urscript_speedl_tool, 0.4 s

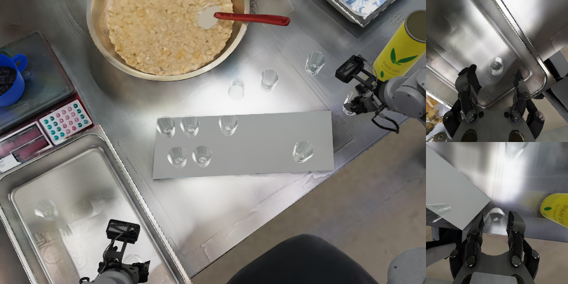R 379 1083 468, -30 90 31, 72 0 69, 51. L -198 1083 50, 0 93 37, 98 7 -17, 75. Camera 1194, 0 95 31, 100 0 0

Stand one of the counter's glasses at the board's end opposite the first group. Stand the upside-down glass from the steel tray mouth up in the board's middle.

speedl(in_tool([-0.035, -0.141, -0.005, 0.18, 0.01, -0.43]), a=5) # right
rq_move(235) # right
speedl(in_tool([-0.007, 0.000, 0.017, 0.00, 0.00, -0.01]), a=5) # left
rq_move(95) # left
